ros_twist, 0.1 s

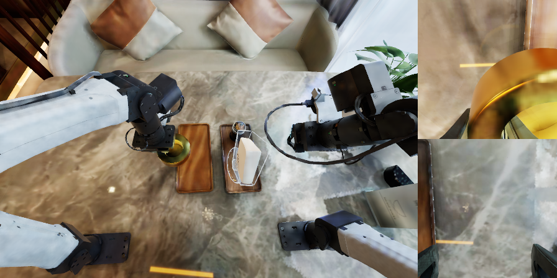R 232 -272 150, 33 0 -94, 1 -100 1, 74. L 256 125 71, -2 0 -100, -5 -100 0, 26. Camera 53 5 544, 44 -5 -90, -5 -100 3

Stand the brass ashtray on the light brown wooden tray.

right_twist: {linear: {x: 0.000, y: 0.000, z: 0.000}, angular: {x: 0.00, y: 0.00, z: 0.00}}
right_gripper: {position: 0.075}
left_twist: {linear: {x: -0.022, y: -0.115, z: -0.001}, angular: {x: 0.02, y: -0.04, z: 0.02}}
left_gripper: {position: 0.000}
